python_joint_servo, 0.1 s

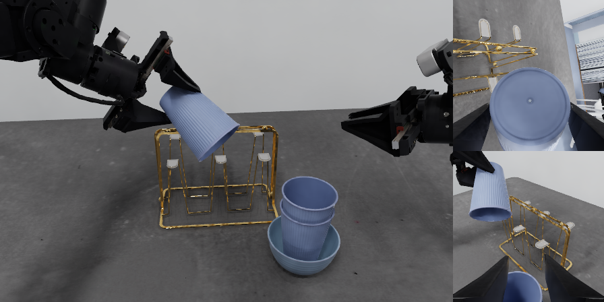R joints 3 37 41 -25 -44 -14, 231 -175 268, 64 72 -28, 74 -67 -4, 30. L joints -21 82 76 -34 37 -39, 330 60 261, 34 -78 -53, -17 -60 78, 63. Camera -199 37 482, 86 -8 -50, -9 -100 0
right.servo_j([0.046, 0.640, 0.708, -0.431, -0.765, -0.239])
right.gripper.move(0.030)
left.servo_j([-0.363, 1.438, 1.326, -0.587, 0.650, -0.679])
left.gripper.move(0.063)

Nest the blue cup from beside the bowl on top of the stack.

right.servo_j([0.101, 0.676, 0.626, -0.154, -0.790, -0.119])
right.gripper.move(0.031)
left.servo_j([-0.336, 1.413, 1.229, -0.420, 0.784, -0.879])
left.gripper.move(0.023)
